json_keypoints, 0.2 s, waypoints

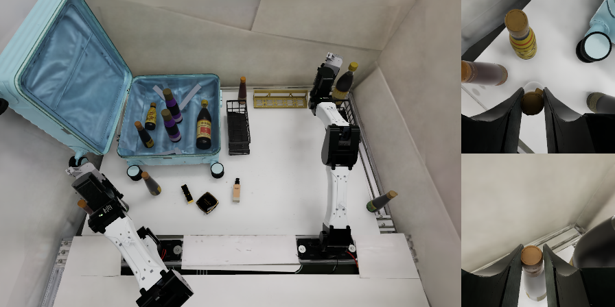R 711 -405 157, 88 -48 -7, -48 -88 -1, 24. L 161 450 144, 59 52 -62, 66 -75 0, 23. Camera -151 26 953, 50 0 -87, -1 -100 -1
{"right": {"points": [605.4, -347.6, 164.9, 721.1, -385.4, 157.3, 700.1, -424.1, 156.8]}, "left": {"points": [90.7, 387.9, 219.2, 175.4, 433.8, 144.5, 146.8, 466.1, 144.4]}}

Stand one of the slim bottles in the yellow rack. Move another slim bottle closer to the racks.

{"right": {"points": [605.8, -346.9, 195.1, 715.5, -396.0, 187.1, 705.8, -413.5, 187.0]}, "left": {"points": [89.3, 386.4, 264.6, 167.7, 442.4, 192.4, 154.5, 457.4, 192.5]}}
